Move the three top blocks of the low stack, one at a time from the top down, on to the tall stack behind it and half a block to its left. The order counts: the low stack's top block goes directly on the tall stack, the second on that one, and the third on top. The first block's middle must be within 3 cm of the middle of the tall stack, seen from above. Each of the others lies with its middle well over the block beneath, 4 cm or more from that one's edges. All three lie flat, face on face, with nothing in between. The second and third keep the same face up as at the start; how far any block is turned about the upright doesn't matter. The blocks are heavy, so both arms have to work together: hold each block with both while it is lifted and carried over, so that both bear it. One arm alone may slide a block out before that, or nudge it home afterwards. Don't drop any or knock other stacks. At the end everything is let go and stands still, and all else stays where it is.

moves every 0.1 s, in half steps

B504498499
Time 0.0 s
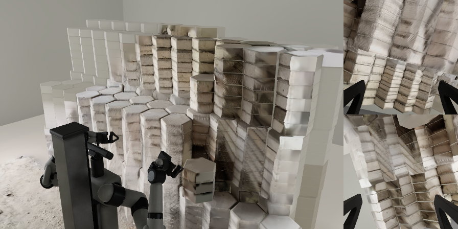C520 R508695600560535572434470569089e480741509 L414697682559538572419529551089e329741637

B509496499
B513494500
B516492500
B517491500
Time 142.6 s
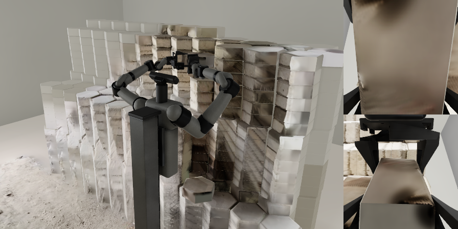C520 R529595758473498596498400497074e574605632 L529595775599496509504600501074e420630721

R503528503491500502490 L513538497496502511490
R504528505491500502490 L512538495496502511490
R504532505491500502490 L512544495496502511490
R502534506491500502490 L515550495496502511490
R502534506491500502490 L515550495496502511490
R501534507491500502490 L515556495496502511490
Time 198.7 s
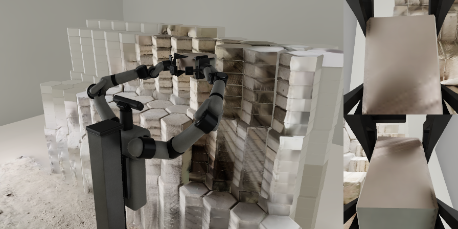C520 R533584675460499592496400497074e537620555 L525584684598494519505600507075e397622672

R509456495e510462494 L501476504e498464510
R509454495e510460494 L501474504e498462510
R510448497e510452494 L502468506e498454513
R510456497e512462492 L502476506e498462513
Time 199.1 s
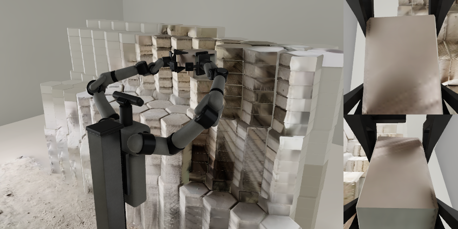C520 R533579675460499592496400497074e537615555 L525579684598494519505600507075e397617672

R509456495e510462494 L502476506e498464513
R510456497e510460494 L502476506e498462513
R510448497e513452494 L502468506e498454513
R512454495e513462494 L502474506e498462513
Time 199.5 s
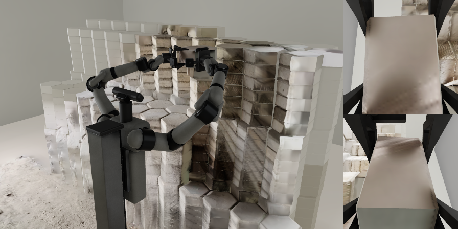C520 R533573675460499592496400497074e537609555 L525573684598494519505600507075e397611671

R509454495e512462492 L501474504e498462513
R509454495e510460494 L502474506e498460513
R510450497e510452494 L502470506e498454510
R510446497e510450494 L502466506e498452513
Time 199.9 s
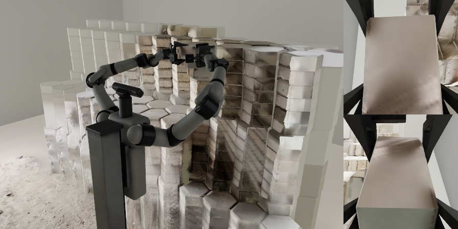C520 R533567675460498592496400496074e537604555 L525567684598494519505600507075e397606671

R510456497e512462495 L502476506e498464513
R510458497e510462494 L502478506e498464513
R510458497e509460495 L502476506e498462510
R510450497e512454495 L501470507e498454513
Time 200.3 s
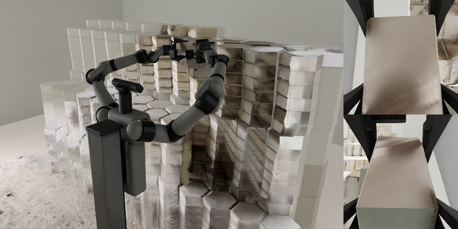C520 R533562675460499592496400497074e537599555 L525562684598494519505600507075e397601671

R510456497e513462494 L502476506e498462513
R509456495e510462494 L502476506e498462513
R510456497e510460494 L502476506e498462513
R510448497e513452494 L502468506e498454513
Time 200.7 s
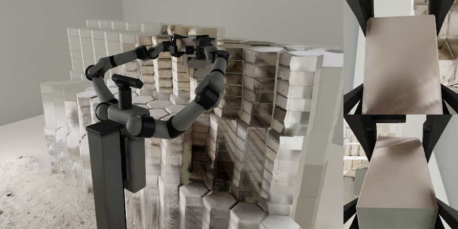C520 R533558675460499592496400497074e537594555 L525558684598494519505600507075e397596671

R512454495e513462494 L502474506e499462514
R509454495e513462494 L502474506e498462513
R510454497e512460495 L502474506e498460513
R511462498e513466494 L502482506e499468514
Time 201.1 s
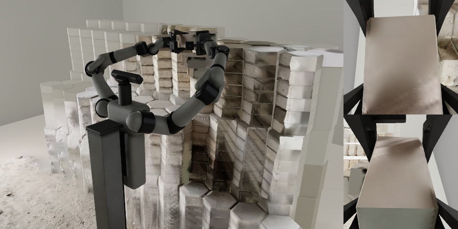C520 R533552675460498592496400496074e537588555 L525552684598494519505600507075e397590671

R512456495e515460493 L502474506e499462514
R512458495e515462493 L502478506e499464514
R510464494e512470492 L502484506e498470513
R512474495e512480492 L502494506e498480513
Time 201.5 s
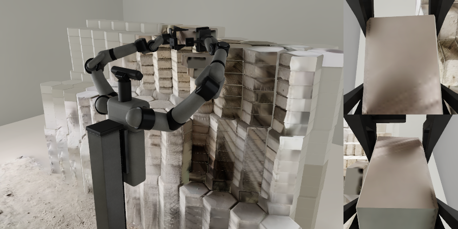C520 R533548675460498592495400496074e537585555 L525548684598494519505600507075e397587671

R512482495e515486493 L502502506e499486514
R513484497e515488493 L504504507e497488515
R513484497e515488493 L504504507e497488515
R510484497e515488493 L504504507e497488515
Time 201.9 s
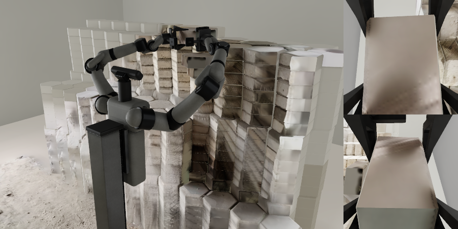C520 R533548675460498592495400496074e537585555 L525548684598494519505600507075e397587671

R512484495e515488493 L502504506e497488515
R512484495e515488493 L502504506e497488515
R510484497e515488493 L502504506e497488515
R510484497e515488493 L502504506e497488515
R510484497e515488493 L502502506e497488515
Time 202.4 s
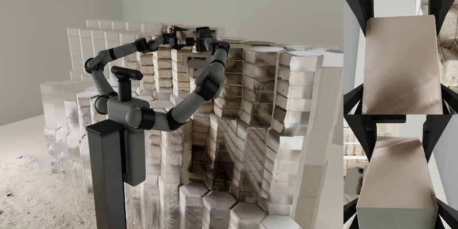C520 R533548675460499592496400497074e537584555 L525548684598494519505600507075e397586671

R510484497e515488493 L501502504e497488515
R512484495e515488493 L501502504e497488515
R492500507503506500490 L486520517497506503490
R475518516503512500490 L469538532497510503490
R463532524503514500490 L459550538496512501490
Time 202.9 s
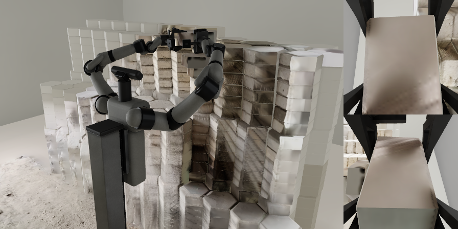C520 R530552678465499593496400497074e536585554 L522552687599495513504600506075e394591673

R463532521502514499490 L459552538496510501490
R464528520502514499490 L460546537496512501490
R460520518503514497490 L459540535497512500490
R458514515505512496490 L455532534499512498490
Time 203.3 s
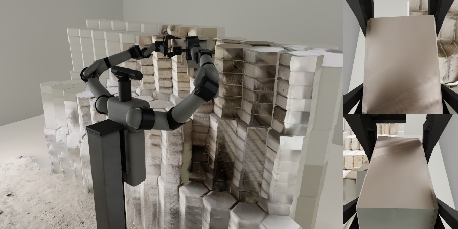C520 R523560683472500596497400499074e536584553 L515561692600496505503600504075e389600674

R456508517505512496490 L453528535497510500490
R452502518503514497490 L449520536497510500490
R452498518505514496490 L449516536497510500490
R449492518505514493490 L449510536496512498490
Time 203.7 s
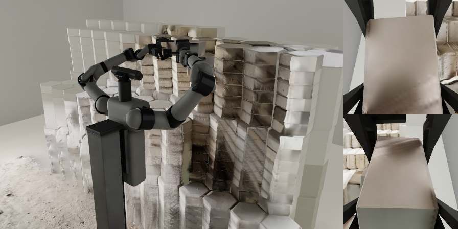C520 R511565688482500598499400500074e532579555 L504565698600497495504600506075e384608674

R449488518505514493490 L448508534494512500490
R448486516505514493490e477470525 L448506534493512498490
R452486515505514490490e480474525 L451506535492510499490
R474486509503508492490 L473506526492504499490
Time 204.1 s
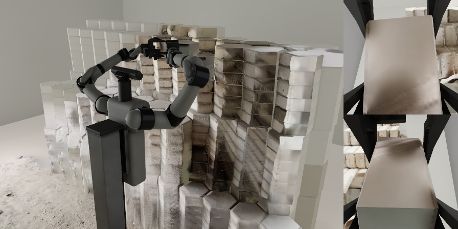C520 R501566691491500600499400500074e527573560 L495566701599496485505600507076e382611674

R481486509503508492490 L478508527490504501490
R479484510503508492490 L477506525490506501490
R475482508505508490490 L475502526492504499490
R488476505507506489490e499498514 L484498521492500499490
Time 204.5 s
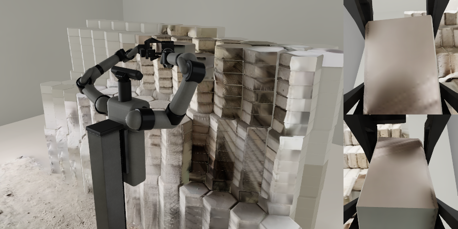C520 R495567693495501600500400501074e524570564 L490568704598497481504600507076e381612674

R490478503507504489490e506502513 L486500520490502501490
R494480505505504490490 L490502522490502501490
R495482504505504490490 L490504522487502500490
R497480503505504490490 L494500521487500500490
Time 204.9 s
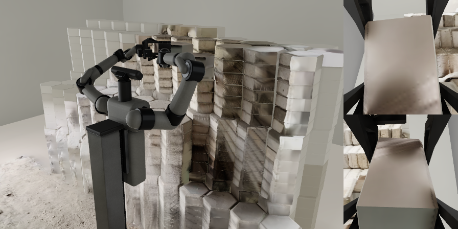C520 R491568694498501600500400501074e523570567 L487568705598497478504600508076e381613674

R498476501507504489490 L494498518489500499490
R497474503507504489490e508504512 L493496519489500499490
R494476502507504489490e509506513 L491498521489500499490
R503478503507502489490 L496500520490500501490
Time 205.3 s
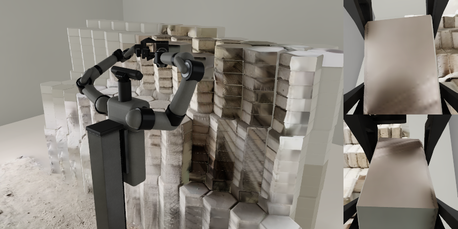C520 R489568695500501600500400501074e523570570 L484568706597497477505600508076e381613674

R508480501507502489490 L502502517489498502490
R510478499507502489490 L506500516487498500490
R510476499508500491490 L506498516487498500490
R511476498508500491490 L505498515487498500490
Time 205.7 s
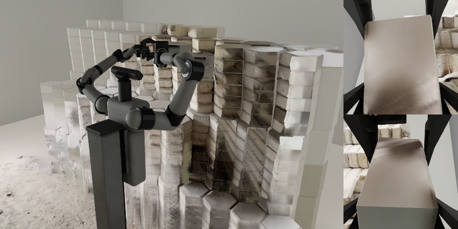C520 R489568695500502600500400502074e523570570 L484568706597497476505600508076e381613674

R511476498507502489490 L505498515487498500490
R511474498507502489490 L505496515489498499490
R511474498507502489490 L505496515489498499490
R509474498507502489490 L505496515489498499490 B505501499
R509474498507502489490 L505496515489498499490 B510502499
R509474498507502489490 L505496515489498499490 B514503500
R509474498507502489490 L505496515489498499490 B517504500
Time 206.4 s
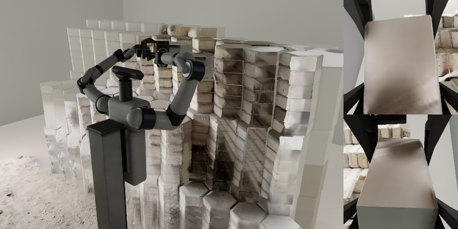C520 R490568697500502600500400502074e524570572 L485568708597497476505600508076e382613676

R509474498507500489490 L505496515489498499490 B518504500
R511474498507502489490 L505498515489498499490 B518505500
R511474498507502489490 L505496515489498499490 B518505500
R511474498507502489490 L505496515489498499490 B518505500
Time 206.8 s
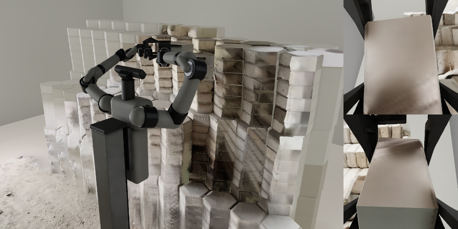C520 R492568701500502600500400502074e526570576 L488568712597497476505600508076e385613680

R510476499507502489490 L505498515489498499490 B518505500
R509474498507502489490 L505496515489498499490 B518504500
R510474497507502489490 L505496515489498499490 B519504500
R510476497507500489490 L505496515489498499490 B519504500
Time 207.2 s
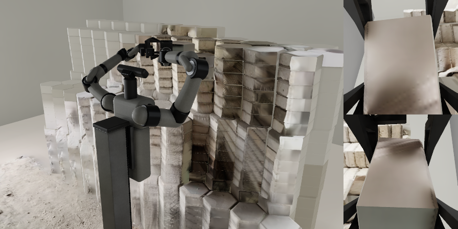C520 R494568705500502600500400502074e528570580 L490568716597497476505600508076e387613684

R510474497507502489490 L505498515489498499490 B519505500
R511476498507502489490 L505496515489498499490 B518505500
R510474497507502489490 L505498515489498499490 B518505500
R510474497507502489490 L505496515489498499490 B518505500
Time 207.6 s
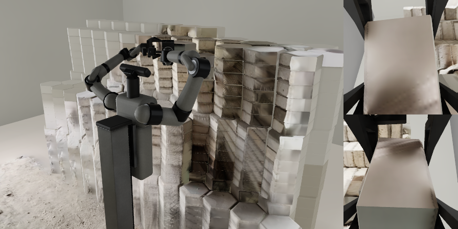C520 R497568710500502600500400502074e531570584 L492568721597497476505600508076e389613689

R509474498507500489490 L505496515489498499490 B518505500
R511476498507502489490 L505496515489498499490 B518505500
R511474498507502489490 L505498515489498499490 B518504500
R510474497507502489490 L505496515489498499490 B518504500
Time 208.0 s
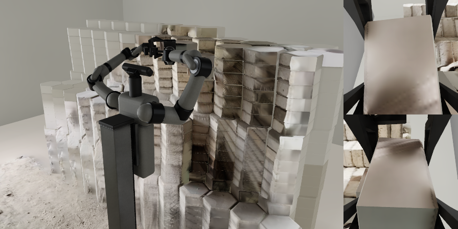C520 R499568714500502600500400502074e533570589 L495568725597497476505600508076e392613693

R509474498507502489490 L505496515489498499490 B518504500
R510474497507500489490 L505496515489498499490 B518505500
R510474497507500489490 L505498515489498499490 B518505500
R511476498507502489490 L505496515489498499490 B518505500
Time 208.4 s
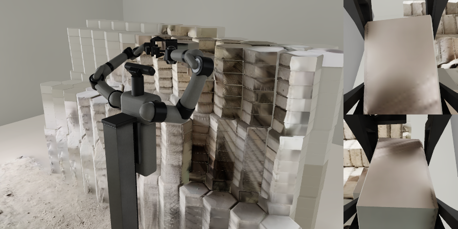C520 R501568718500502600500400502074e535570592 L497568728597497476505600508076e394613697

R511474498507502489490 L505496515489498499490 B518505500
R511474498507502489490 L505498515489498499490 B518504500
R511474498507502489490 L505496515489498499490 B519504500
R510474497507502489490 L505496515489498499490 B519504500
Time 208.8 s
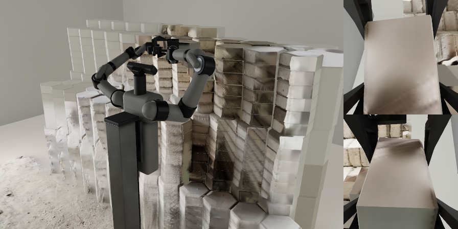C520 R504568722500502600500400502074e538570597 L499568733597497476505600508076e396613701

R510474497507500489490 L505496515489498499490 B519505500
R510474497507500489490 L505498515489498499490 B518505500
R511474498507502489490 L505496515489498499490 B518505500
R511474498507502489490 L505496515489498499490 B518505500
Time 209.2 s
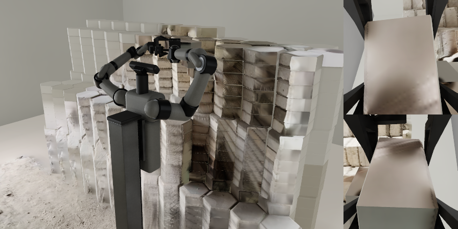C520 R506568726500502600500400502074e540570601 L501568737597497476505600508076e398613705

R511474498507502489490 L505498515489498499490 B518505499
R510474497507502489490 L505498515489498499490 B518505500
R511476498507502489490 L505496515489498499490 B518505500
R510474497507502489490 L505496515489498499490 B518504500
